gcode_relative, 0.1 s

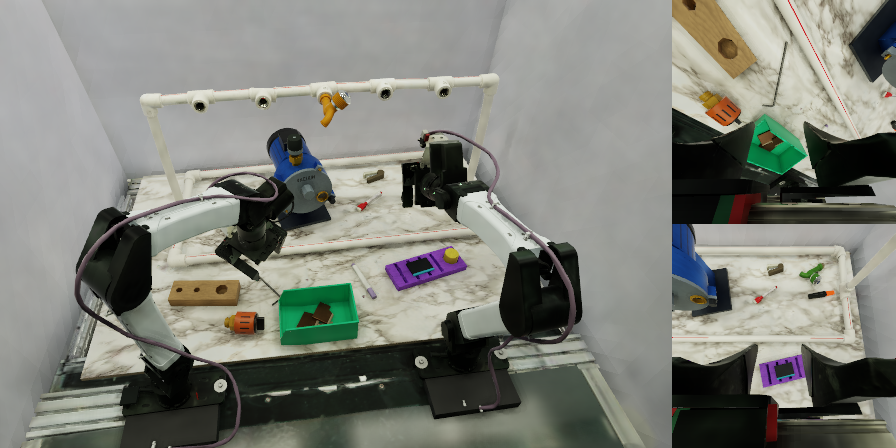R 334 -279 222, 87 2 -50, 2 -100 0, 66. L 243 107 134, 38 13 -92, 75 -62 23, 77. Camera -425 22 886, 71 -9 -70, -12 -99 0

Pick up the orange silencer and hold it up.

T1 G91 G1 X0.0 Y0.0 Z0.0 A0.0 B0.0 C0.0 S65.8
T2 G91 G1 X-8.5 Y7.2 Z0.6 A-1.6 B2.3 C3.0 S77.7
